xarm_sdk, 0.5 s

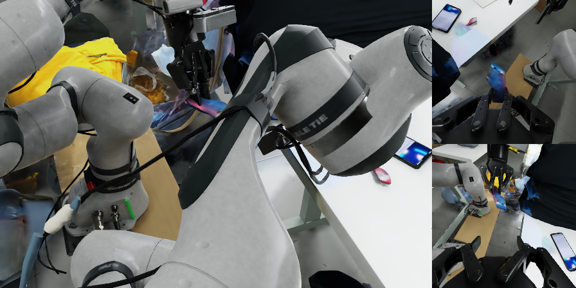R 273 -84 940, -10 62 -78, 96 25 8, 89. L 192 124 897, 6 -45 -89, -78 -57 23, 33. Camera -49 -618 1465, 26 70 -67, 94 -35 0
right.set_servo_cartesian([272.6, -83.9, 939.6, 174.2, -38.4, 108.4])
right.set_gripper_position(850)
left.set_servo_cartesian([192.4, 123.6, 896.8, 165.4, -22.7, -48.0])
left.set_gripper_position(313)

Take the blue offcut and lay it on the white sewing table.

right.set_servo_cartesian([259.6, -75.2, 947.4, 174.3, -37.9, 111.0])
right.set_gripper_position(848)
left.set_servo_cartesian([209.9, 60.5, 906.9, 167.4, -26.3, -61.7])
left.set_gripper_position(0)
